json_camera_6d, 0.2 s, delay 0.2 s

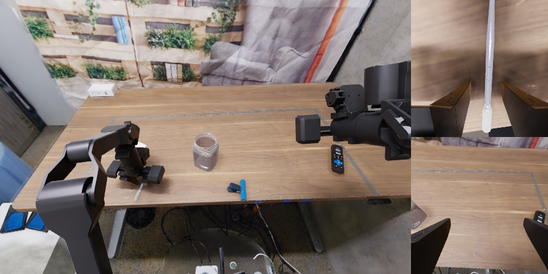R 290 -28 488, -3 -10 99, 100 -7 3, 86. L -233 169 697, 3 72 69, 99 10 -14, 33. Camera 626, -2 -70 -72
{"right": {"position": [0.290, -0.028, 0.488], "rotation": [-0.065, -0.993, -0.098, 0.997, -0.068, 0.028], "gripper": 0.086}, "left": {"position": [-0.233, 0.169, 0.697], "rotation": [0.166, -0.688, 0.707, 0.986, 0.097, -0.137], "gripper": 0.033}}

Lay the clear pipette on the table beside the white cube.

{"right": {"position": [0.290, -0.028, 0.488], "rotation": [-0.065, -0.993, -0.099, 0.997, -0.068, 0.027], "gripper": 0.086}, "left": {"position": [-0.233, 0.169, 0.697], "rotation": [0.166, -0.690, 0.704, 0.986, 0.097, -0.137], "gripper": 0.000}}
